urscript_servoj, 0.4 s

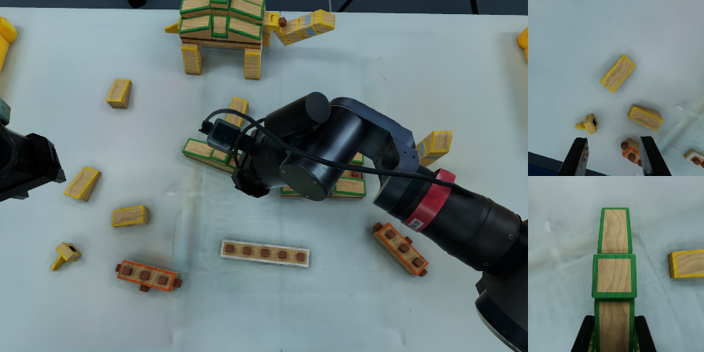R joints -51 -25 48 -84 -43 55 -106, 348 32 45, 18 46 -87, 93 -36 0, 31. L joints -28 78 -21 -118 68 81 22, 279 332 152, -1 0 -100, 44 -90 -1, 47. Camera 154 0 623, 29 0 -96, 2 -100 1
servoj([-0.8829, -0.4322, 0.8308, -1.4726, -0.7418, 0.9626, -1.8523]) # right
rq_move(90) # right
servoj([-0.4835, 1.3622, -0.3738, -2.0549, 1.1876, 1.4159, 0.3897]) # left
rq_move(5) # left

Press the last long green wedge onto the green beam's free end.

servoj([-0.8835, -0.4152, 0.8366, -1.4254, -0.7463, 0.9337, -1.8742]) # right
rq_move(255) # right
rq_move(0) # left
